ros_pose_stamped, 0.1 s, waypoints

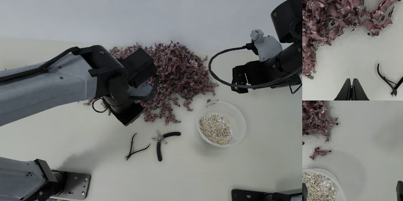R 309 -239 138, 20 4 -98, 23 -97 1, 97. L 214 109 71, 0 0 -100, -68 -74 0, 4. Camera 60 -1 548, 40 8 -91, 9 -99 -5
right_pose: {position: {x: 0.3085, y: -0.2387, z: 0.1379}, orientation: {x: -0.988, y: -0.116, z: -0.101, w: 0.009}}
right_gripper: {position: 0.0975}
left_pose: {position: {x: 0.2138, y: 0.1085, z: 0.0710}, orientation: {x: -0.932, y: 0.362, z: 0.002, w: 0.001}}
left_gripper: {position: 0.0042}

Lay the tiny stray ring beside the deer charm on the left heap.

right_pose: {position: {x: 0.3087, y: -0.2387, z: 0.1373}, orientation: {x: -0.989, y: -0.112, z: -0.098, w: 0.012}}
right_gripper: {position: 0.0979}
left_pose: {position: {x: 0.2126, y: 0.1109, z: 0.0761}, orientation: {x: -0.932, y: 0.363, z: 0.001, w: -0.001}}
left_gripper: {position: 0.0000}
